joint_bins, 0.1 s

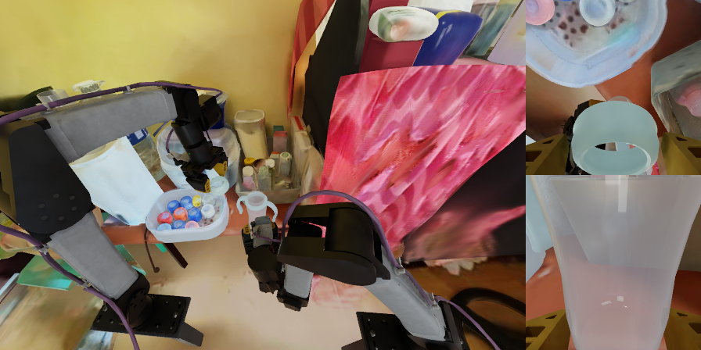R joints 74 136 43 81 59 10, 248 50 26, 96 26 -11, 26 -97 1, 54. L joints -21 97 91 -81 8 -89, 289 176 183, 0 -15 -99, 93 -37 6, 57. Camera -80 -5 558, 73 8 -68, 8 -100 -3

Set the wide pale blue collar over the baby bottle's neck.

128 128 128 128 128 128 125 116 127 124 139 129 116 127
